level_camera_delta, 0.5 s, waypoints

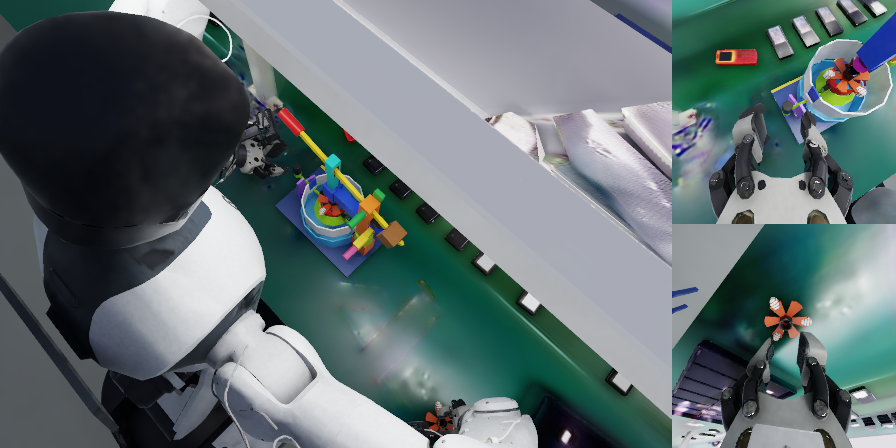R 247 1066 -65, -12 99 -1, -10 0 99, 34. L -128 977 527, 78 59 21, 28 -3 -96, 46. Camera 1131, 0 94 35, 100 0 0

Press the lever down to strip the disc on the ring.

R500500500500500500501 L478401542502567495499
